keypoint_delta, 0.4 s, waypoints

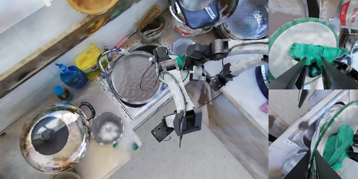R 284 1016 401, -39 92 -6, -92 -39 -8, 7. L 196 992 391, 34 88 34, 63 -48 61, 36. Camera 1167, 0 96 27, 100 0 0

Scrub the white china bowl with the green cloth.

R501500499493497500506502501 L509501485472521478517485522
